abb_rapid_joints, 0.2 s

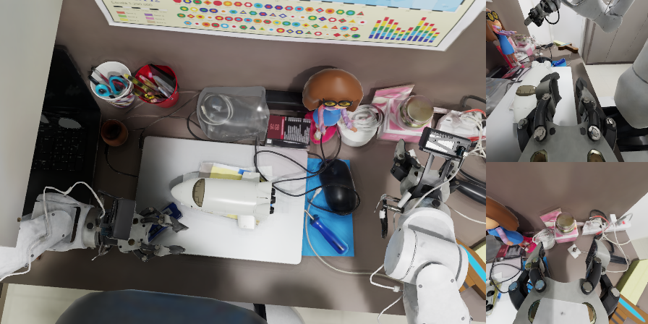R joints -93 -50 97 -131 -61 31 57, 457 -370 196, 86 -18 -48, -21 -98 0, 87. L joints 54 -31 -17 -100 67 -37 41, 262 63 134, -3 -100 0, -100 3 0, 29. Camera 203 -59 1029, 23 2 -97, 9 -100 0
T_ROB_R: MoveAbsJ [-92.7,-50.4,97.2,-130.7,-61.2,30.8,56.9], vmax, fine, tool0;
T_ROB_R: g_MoveTo 86.5;
T_ROB_L: MoveAbsJ [53.7,-31.1,-17.2,-100.0,67.4,-37.0,41.4], vmax, fine, tool0;
T_ROB_L: g_MoveTo 28.9;

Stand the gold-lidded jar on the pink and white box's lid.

Stop;
